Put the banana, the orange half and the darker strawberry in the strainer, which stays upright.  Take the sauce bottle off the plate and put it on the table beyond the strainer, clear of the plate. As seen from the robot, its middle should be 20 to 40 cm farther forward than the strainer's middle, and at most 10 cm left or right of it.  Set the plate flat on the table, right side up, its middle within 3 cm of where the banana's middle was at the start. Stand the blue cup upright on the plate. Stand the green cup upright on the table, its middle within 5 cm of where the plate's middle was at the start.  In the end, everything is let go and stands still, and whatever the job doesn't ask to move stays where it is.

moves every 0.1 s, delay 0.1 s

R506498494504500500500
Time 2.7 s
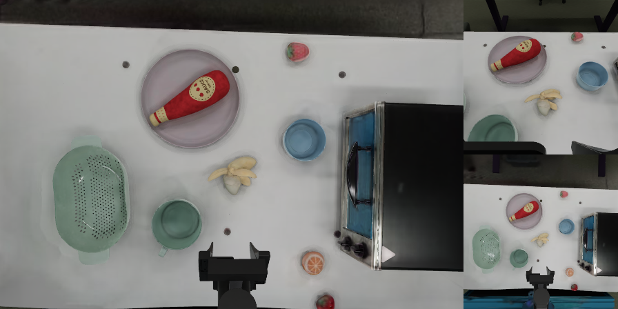C588 R506697209499566575600503499074

R513495488507499499500
R520506483506500499500
R523524481
R523540483496499499500
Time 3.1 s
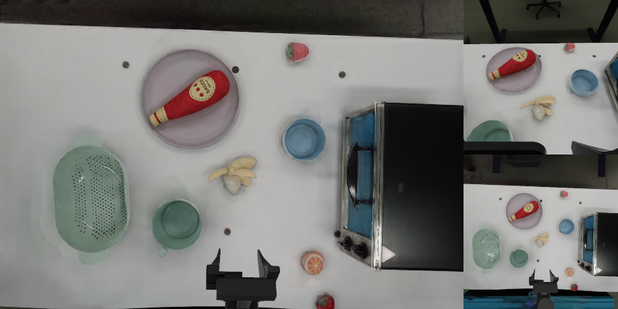C588 R512693205502558582600502496074

R522547483494498499500
R523544482495497499500
R523540482497497499500
R523537482498497499500
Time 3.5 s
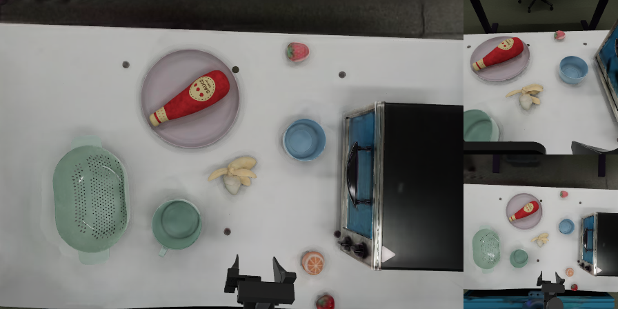C588 R521704199505561579600502492074

R522537482498497499500
R522537481498497499500
R522535481499497499500
R521534481499496499500
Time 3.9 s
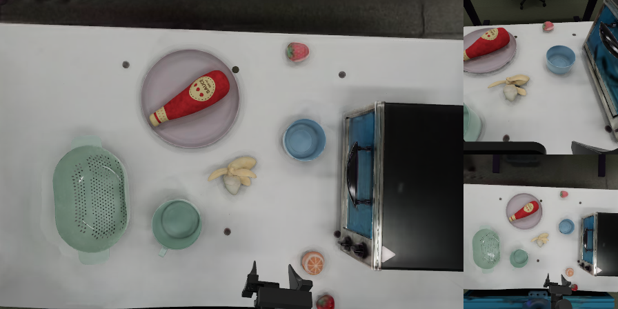C588 R531713193509562578599501488074

R521534481500496499500
R521534482500496499500
R521534481500496499500
R521534482500496499500
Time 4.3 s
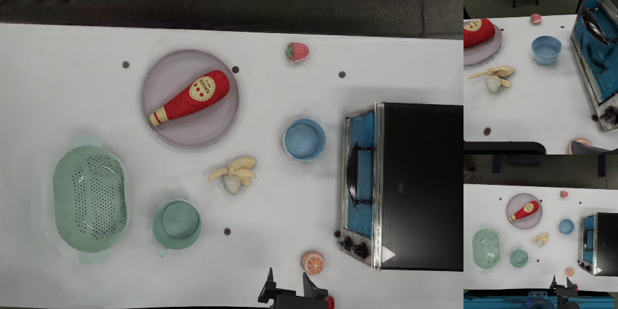C588 R541720187512561579599499485074

R521535482500497499500
R521539483499497500500
R520541482498497500500
R518540483498497501500
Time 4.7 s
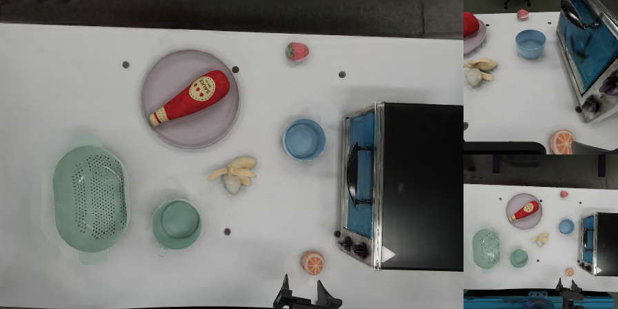C588 R550727181516559579598497482074

R515536485499498501500
R511532488
R503526492499497502500
R500525493499497503500
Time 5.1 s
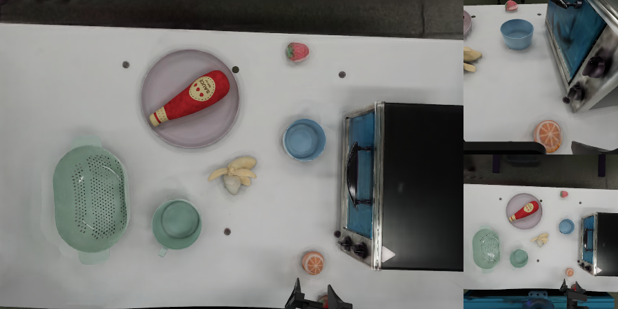C588 R557733177519559578598496480074

R497526493498498504500
R497529491498499505500
R495529491497499506500
R494527492498499506500
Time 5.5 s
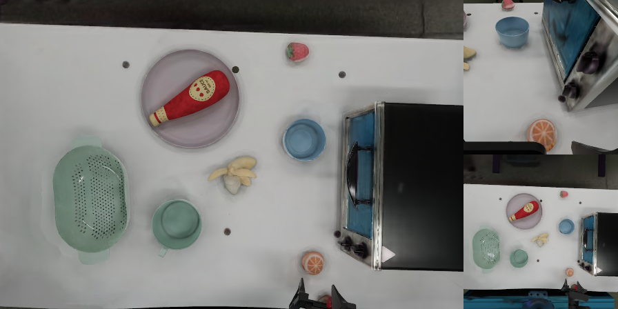C588 R559736176519559578598496479074

R494525493498499505500
R494526492498499505500
R493526492497499505500
R492524492497499506500
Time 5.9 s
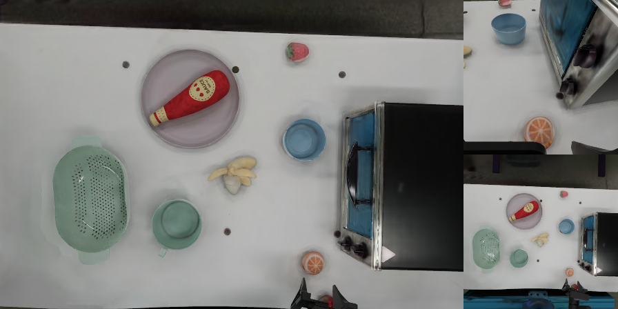C588 R561738176520559578597496478074

R490521493498498505500
R490520494498498505500
R489519494498498505500
R488520494498498506500
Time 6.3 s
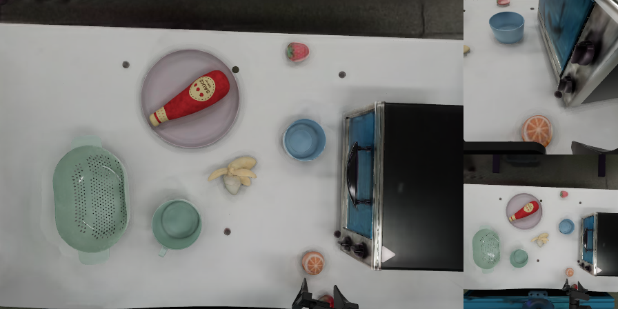C588 R562738176520559578597496478074

R488520494498498506500
R489517494498499505500
R493509497498499503500
R498502499
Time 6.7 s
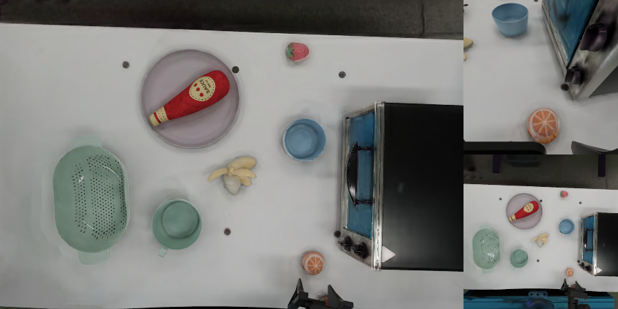C588 R559743174516561577598500479074

hold
hold
hold
hold
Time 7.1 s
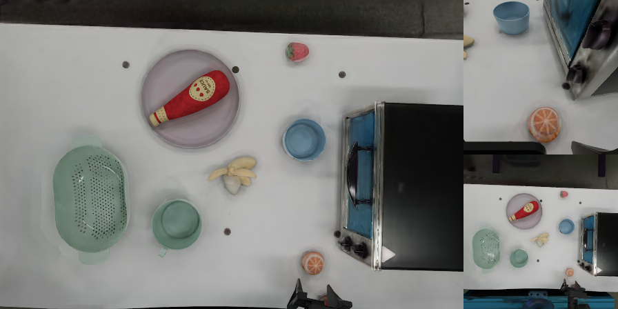C588 R559743174516561577598500480074

R504502504501501499500
R509505508502501497500
R511510512502501497500
R512512515502501496500
R508515515502501497500
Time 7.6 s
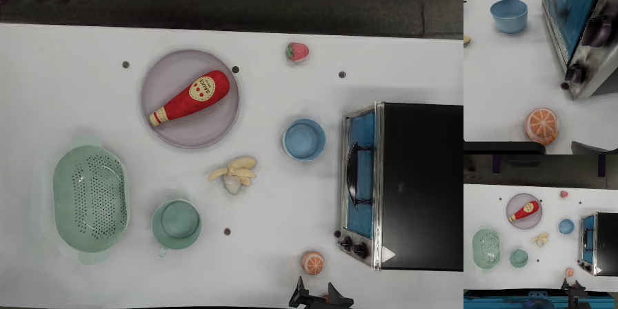C588 R561746176516561578598500480074

R507517515501502498500
R506518513501503498500
R507516512500503498500
R506510509501504498500
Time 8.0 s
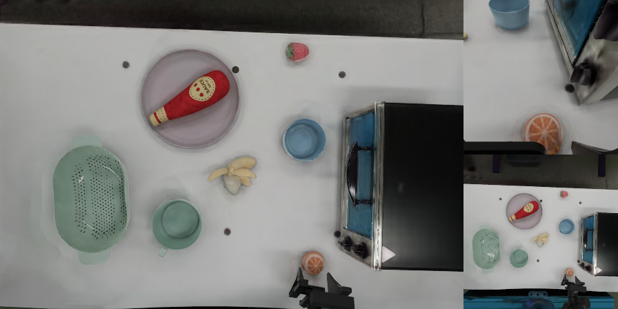C588 R561753180514561578598501482074

R506508508501504498500
R506507507501504498500
R504508507500503498500
R502507504500503499500
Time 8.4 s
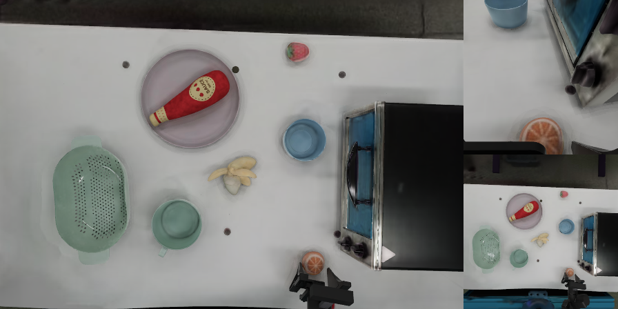C588 R562756182514561578598500482074

R502506504500503499500
R502507504500503499500
R501507504499503500500
R500506504
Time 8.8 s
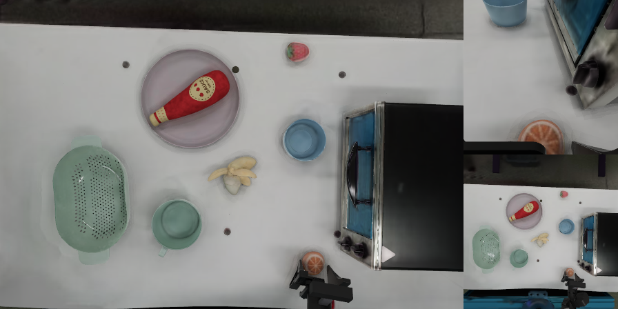C588 R562757183514561578598500482074

R501505503499503500500
R502503502500503499500
R502502502500503499500
R502501502500503499500
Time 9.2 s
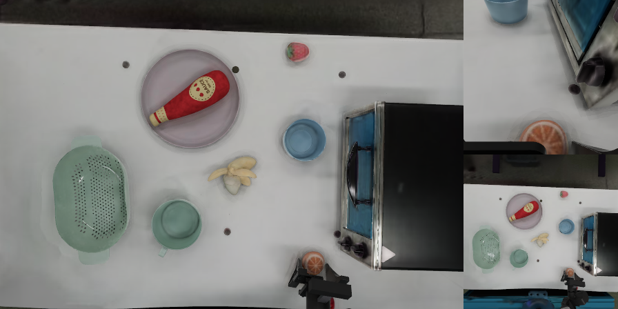C588 R562758183514561578598500482074

R501501501500503499500
R501502501500503500500
hold
hold
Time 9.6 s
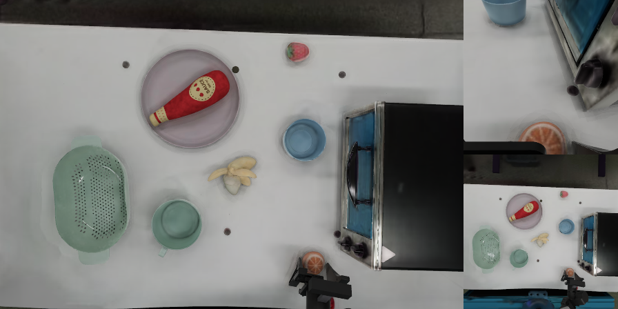C588 R562758184516561578598500480074

hold
hold
hold
R499500500500500500460
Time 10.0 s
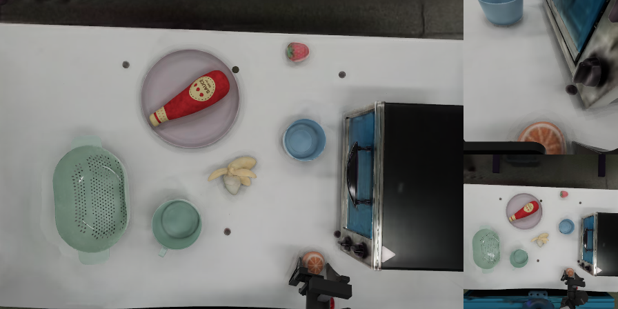C588 R563759183517561578598500479074

R499500500499500500460
R499500500499500500460
R500500500500500500460
R500499499500500500460
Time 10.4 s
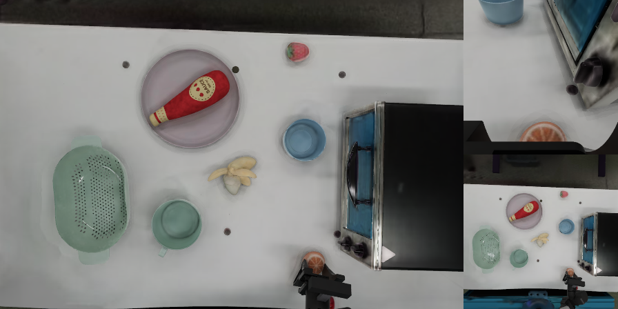C588 R562759184517561577598500479048

R500499499500500500460
R495493496498500503490
R490487493496500506490
R491472493497500505490
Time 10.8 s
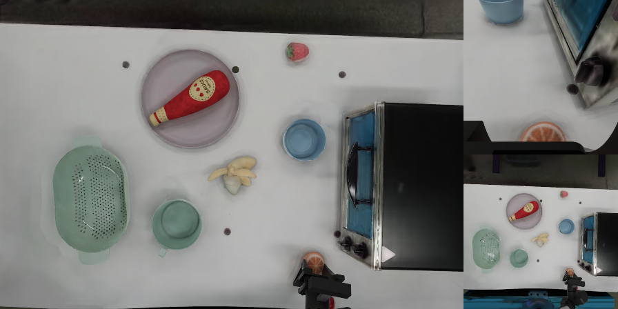C588 R561759183515563576598501479048

R495457497498500503490
R506448504502500498490
R513447508504500495490
R508465505502500497490
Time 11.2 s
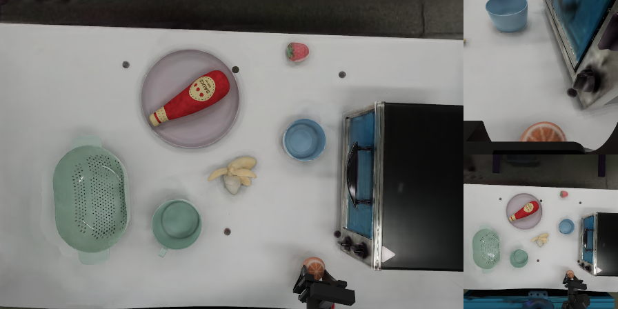C588 R561746183516562577598500479048

R503481502
R500490499
R501490500
R504488502
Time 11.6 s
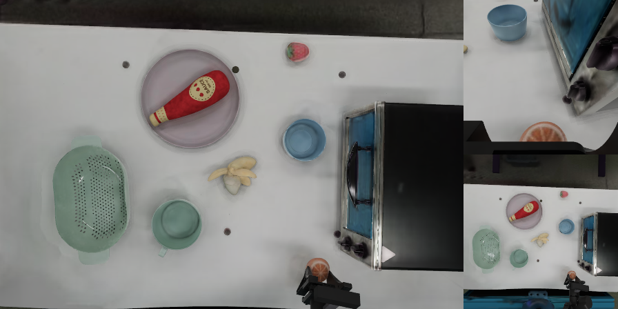C588 R561745183515563576598502479048

R505487503
R506487503502500497490
R505489503502500497490
R502494501
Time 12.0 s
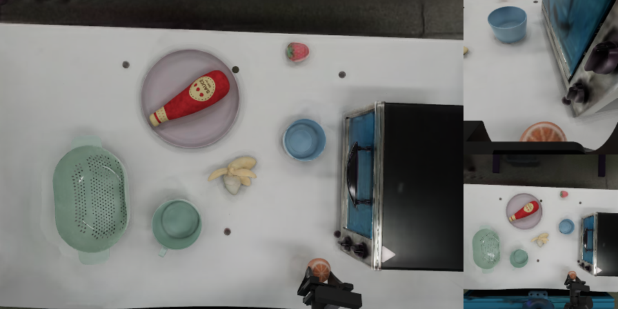C588 R562742183516562577598500479048

hold
hold
hold
R491494500498500502490
R482487499496500503490
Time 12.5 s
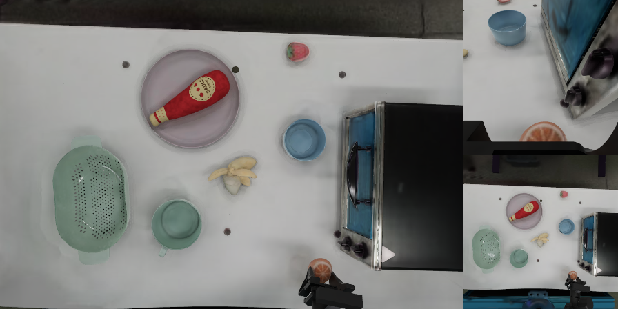C588 R562741183516562577598500479048

R473482503496500502490
R468481507497500502490
R463488508496501502490
R462494506495502503490
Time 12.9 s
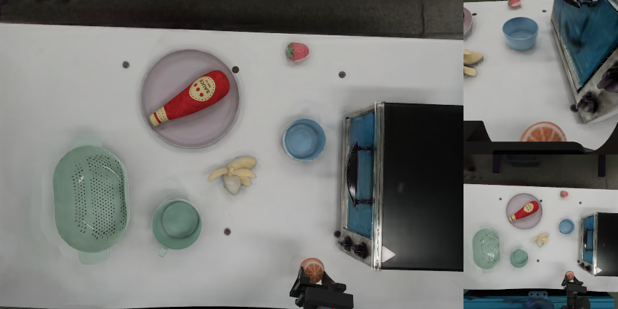C588 R552733187514562577598498483048

R462497506495503503490
R463500504495503503490
R463503504494504504490
R462505503494504504490
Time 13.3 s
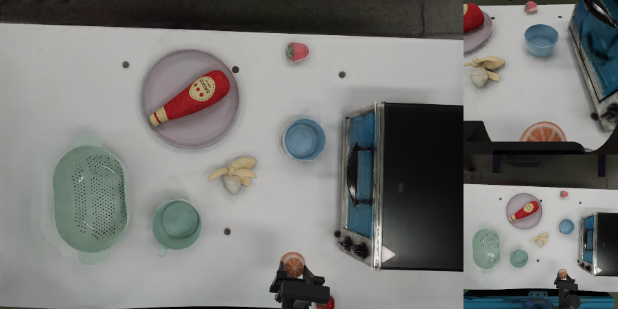C588 R539729191512563576599498486048

R462506503494504503490
R463504504495504502490
R464503505496504502490
R465502507496504502490
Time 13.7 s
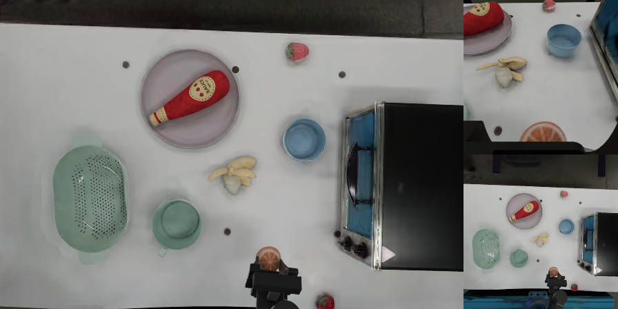C588 R525728195508566574599499490048

R466500509497504502490
R466496511497503501490
R467496513498503501490
R466500514496503501490
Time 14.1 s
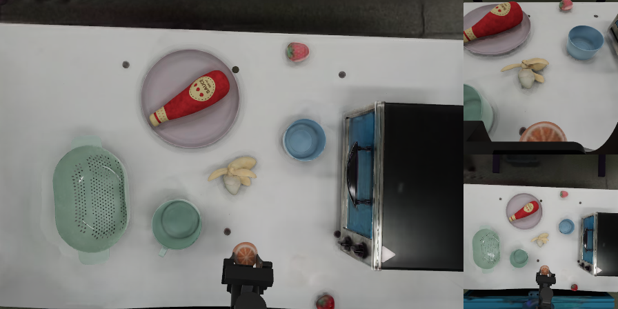C588 R511725198505567574600499493048

R466504513495503502490
R466504513495503501490
R466503513496502501490
R465502514496502501490
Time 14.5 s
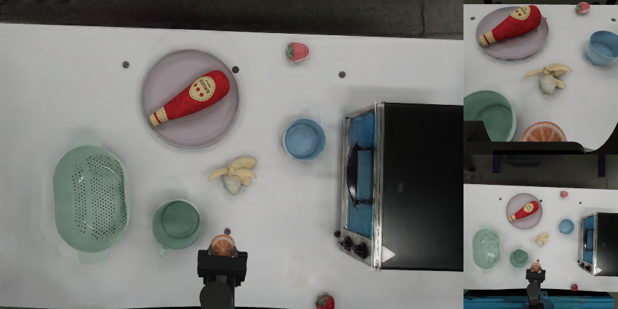C588 R498724203502568573600500496048

R465503515496501501490
R465504516496501501490
R465504516496501501490
R465504516496501500490
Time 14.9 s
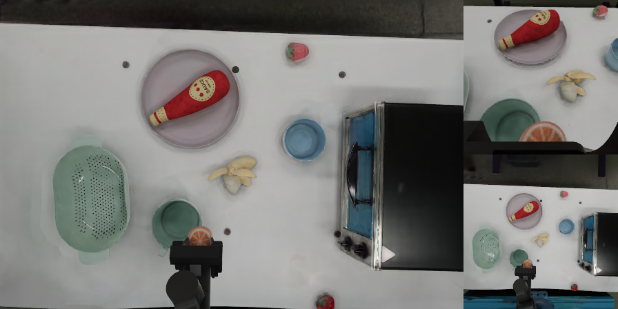C588 R485722208499570572600502499048

R464504516496500500490
R464505516496500500490
R465506516496500500490
R465507516496500500490
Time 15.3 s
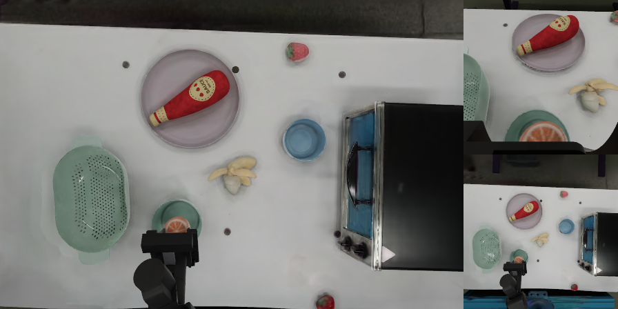C588 R472720214496570571600503503048

R465507517496500500490
R464508517496499500490
R465508518496499500490
R465509518496499499490
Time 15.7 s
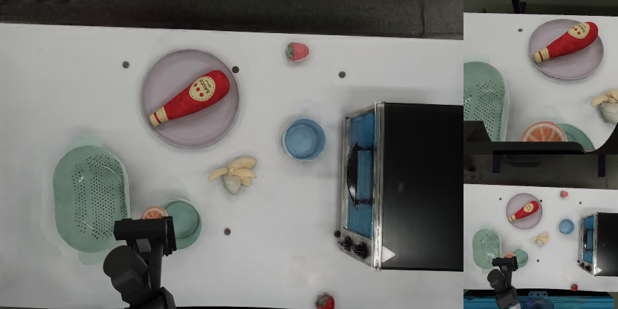C588 R460718221493570571600505506048

R465510518496499499490
R465511518496498499490
R465513518496498499490
R465516518496498499490
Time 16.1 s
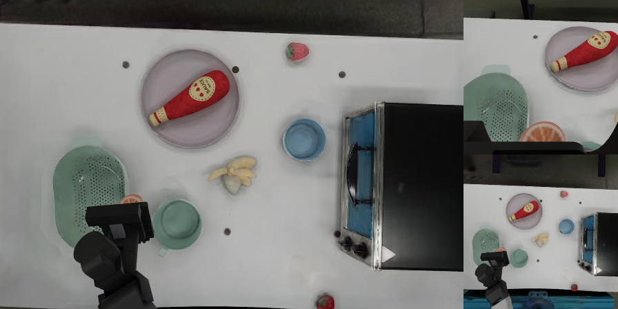C588 R448716228489570571599506509048

R464520518495498498490
R464525518495498498490
R465531517494498497490
R467536516493498497490
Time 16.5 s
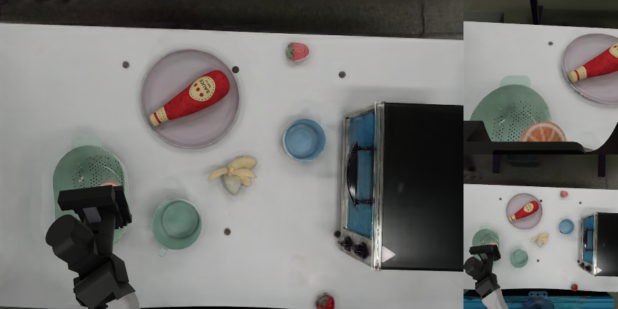C588 R436716235486570570599508512048

R470542515493499497490
R472546513493499496490
R475552510492498496490
R477555509492498496490
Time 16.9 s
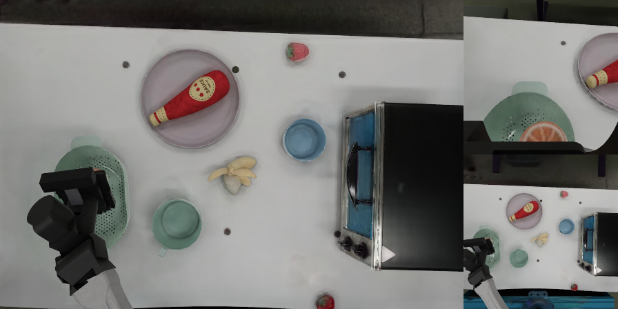C588 R427724241486572568599507514048

R482559506492498496490
R484561505491499496490
R487560502491499496490
R488555500492499497490
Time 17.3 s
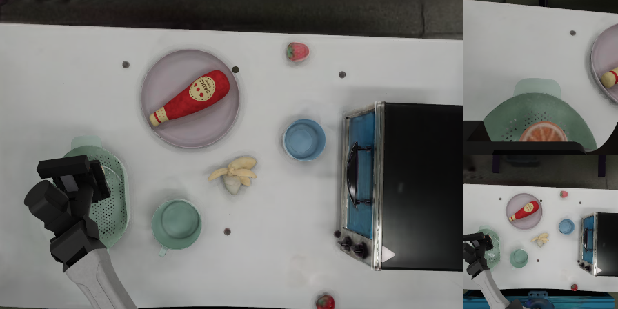C588 R422736245488576564599504514048

R492550496493498497490
R493538496494498498490
R493534497495498499490
R493533497495498499490
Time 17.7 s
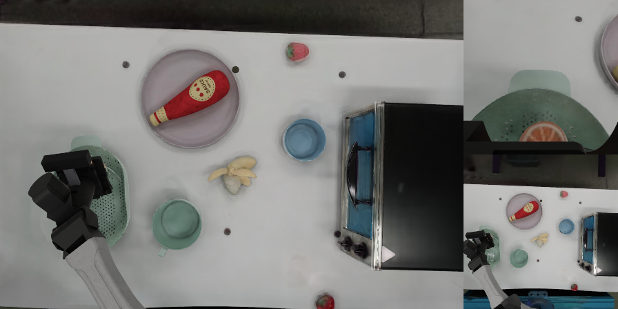C588 R422744245490578561599502514048

R494535496495498499490
R494536496495498498490
R494536496495498498490
R494535496495498499490
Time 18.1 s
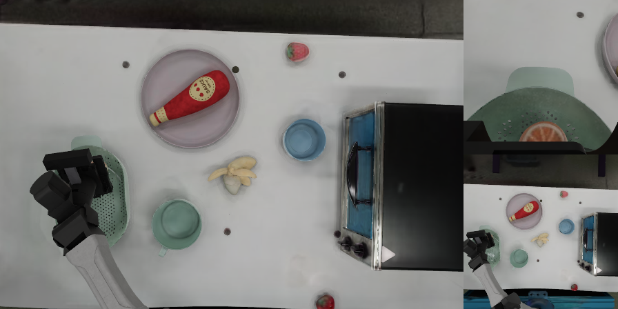C588 R422747245491579560599501514048

R493534496495498499490
R493532496496498499490
R494530496496498499490
R494527496496498500490
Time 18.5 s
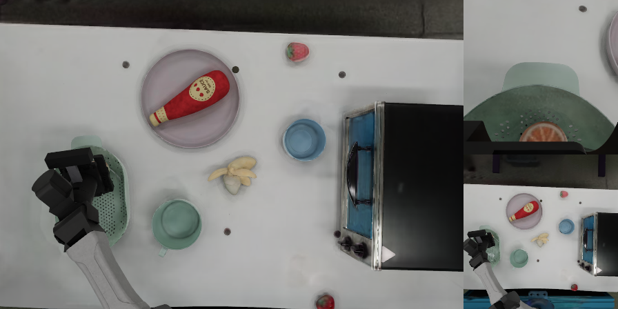C588 R422750245491580559599501514048

R494525496497498500490
R494525496497498500490
R494525496497498500490
R494525496497498500490
R495523496497499500490
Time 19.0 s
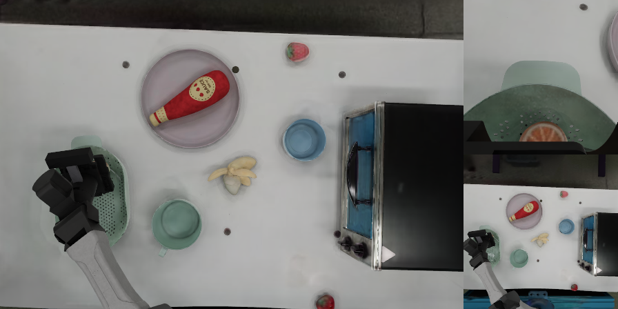C588 R421752245491580559599500514048

R497517497
R498509498
hold
hold
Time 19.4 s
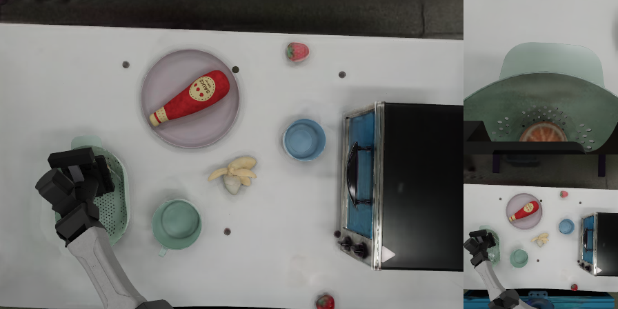C588 R420756244490582557599501516048

hold
hold
R502500499
R502500499
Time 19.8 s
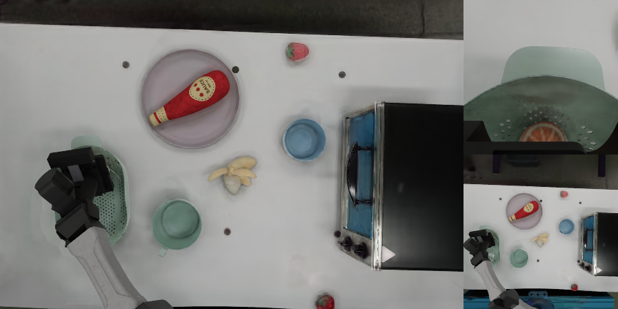C588 R420756244490582557599501515048

R502500499
R502500499
R502499499
hold
R501498500
R501498500
R501498500
R501498500
R501498500
R501498500
R501498500500500499523
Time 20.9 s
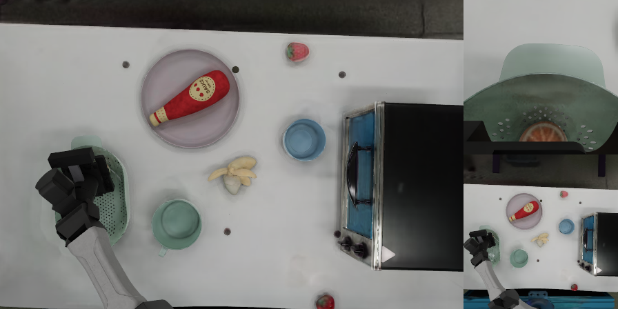C588 R420757244490582557599501515048

R501498500500500499523
R501498500500500499522
R501498500
R501498500
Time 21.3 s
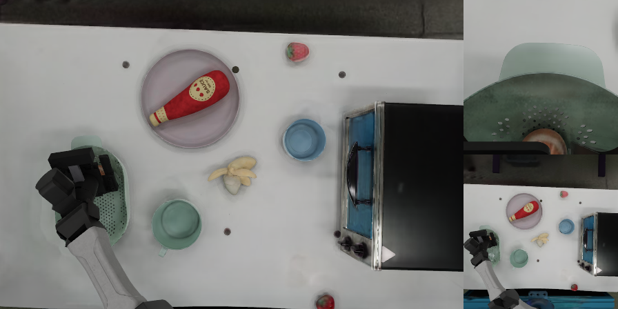C588 R420757244491582556599501515070

R500498501
R500497501
R499497502
R500486501
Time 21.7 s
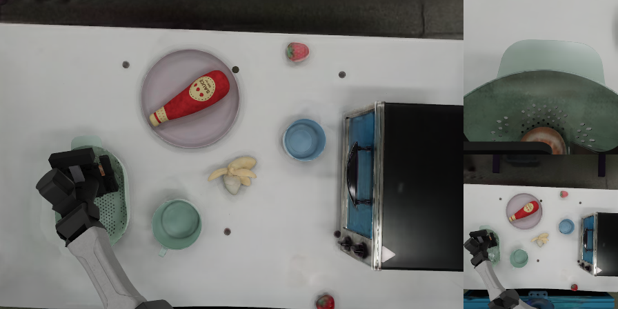C588 R421757243491583556599501515070

R501476500
R500463500503500502500
R500453502504500503500
R498439503507500505500
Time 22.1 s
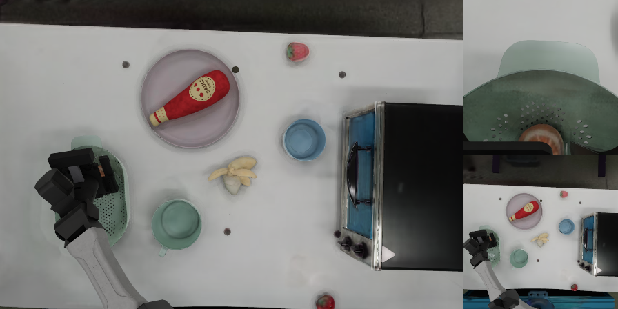C588 R421755242492584554599499515070

R496427506510500508500
R501419503512500509500
R507417500513500510500
R518436491509501507500
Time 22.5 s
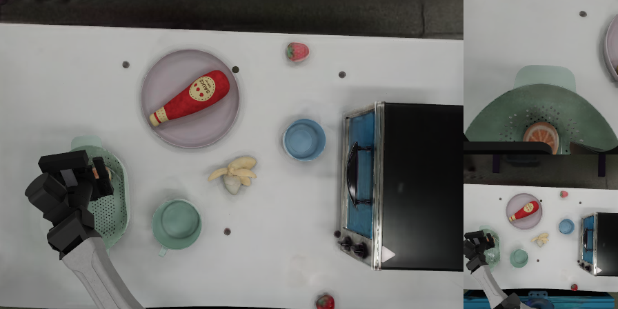C588 R421736242487579561599504515070

R524457487506501505500
R530476485504501503500
R535486484502501503500
R538486484502501503500
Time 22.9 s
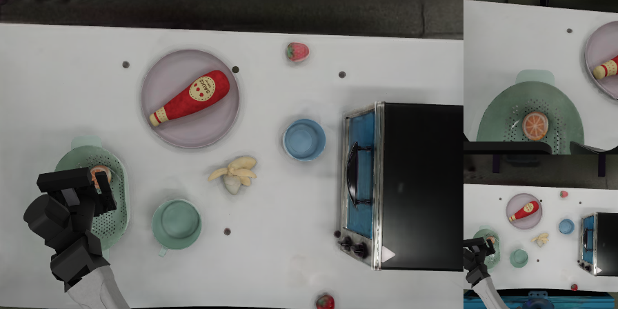C588 R430727235487577562599505514070

R536481486504500504500
R533478486505499505500
R531479484505499505500
R531484483503498504500
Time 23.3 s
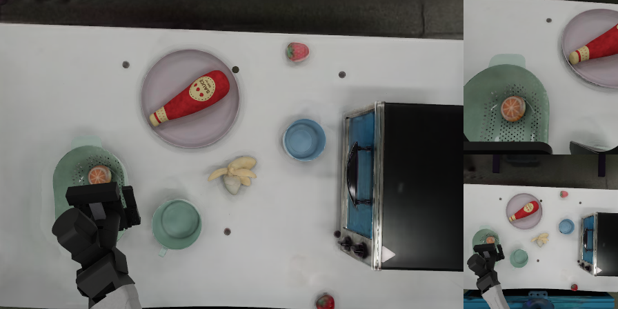C588 R443724228489578562599505510070

R533489482502498503500
R534493481502498503500
R535495480501498503500
R534496480501498502500
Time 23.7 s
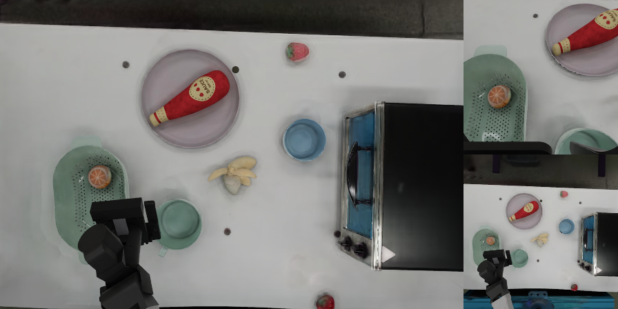C588 R455722220490579561599505509070

R532495480502498502500
R532497479502497502500
R533499478501497502500
R534500479501497502500
